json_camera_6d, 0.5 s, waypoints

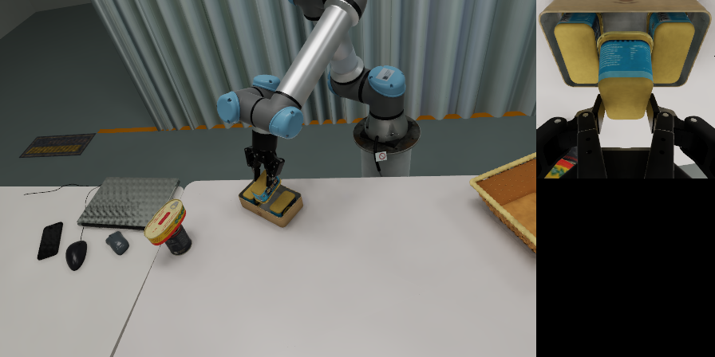R -15 5 1186, -4 87 48, 75 35 -56, 46. Camera 954, -20 -69 -70
{"arm": {"position": [-0.015, 0.005, 1.186], "rotation": [0.657, -0.340, 0.673, 0.753, 0.345, -0.561], "gripper": 0.046}}

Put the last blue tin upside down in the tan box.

{"arm": {"position": [-0.006, 0.037, 1.218], "rotation": [0.649, -0.246, 0.720, 0.752, 0.345, -0.561], "gripper": 0.006}}
